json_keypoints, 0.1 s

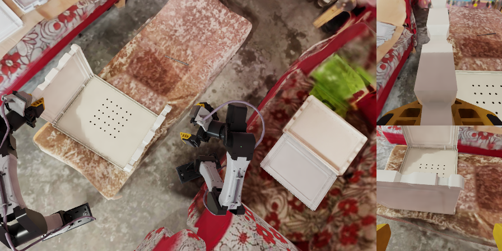R 188 -256 351, 56 56 -61, 69 -72 -4, 94. L 450 202 260, 55 -76 -36, -80 -60 6, 13. Camera 97 -22 1249, 9 -24 -97, -36 -91 20
{"right": {"points": [120.3, -323.4, 423.7, 148.5, -214.7, 352.8, 226.6, -297.0, 348.6]}, "left": {"points": [384.7, 292.8, 302.4, 437.3, 192.0, 260.6, 463.5, 211.9, 258.6]}}

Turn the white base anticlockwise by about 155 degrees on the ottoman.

{"right": {"points": [103.6, -336.5, 423.3, 158.3, -238.5, 352.3, 210.7, -339.2, 344.8]}, "left": {"points": [348.6, 302.5, 320.9, 423.1, 216.5, 281.5, 436.5, 231.3, 279.7]}}
